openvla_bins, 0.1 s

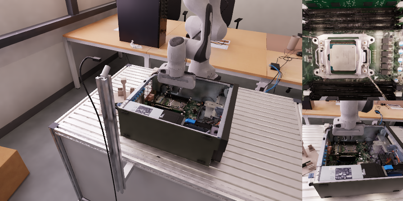R 137 -61 1101, 7 75 66, -90 -23 37, 27. Camera 702, 0 -81 -59

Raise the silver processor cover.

128 128 128 128 128 128 96
